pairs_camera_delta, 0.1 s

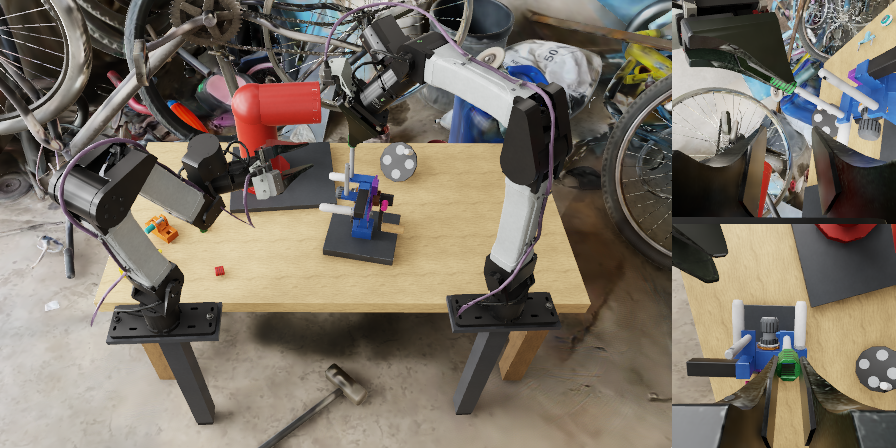R 35 -177 1116, -64 41 65, 18 -74 64, 18. L -61 -133 1088, 97 -23 5, 21 93 30, 39. Camera 1402, 0 -66 -75

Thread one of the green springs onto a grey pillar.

R: position x=-1 y=+0 z=+2 rotation rx=+0.2 ry=+0.1 rz=+0.0 grip=-18 | L: grip=+1
